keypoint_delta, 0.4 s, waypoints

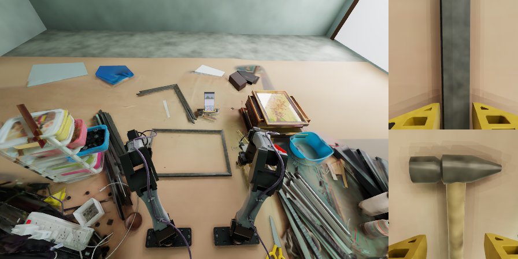R 315 793 413, 0 99 -13, 99 1 11, 40. L -271 834 491, 1 94 34, 100 0 -1, 20. Camera 850, 2 76 65, 100 -3 0

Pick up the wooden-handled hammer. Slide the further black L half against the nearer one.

R501529496496500505505500504 L512499494476502499515501498
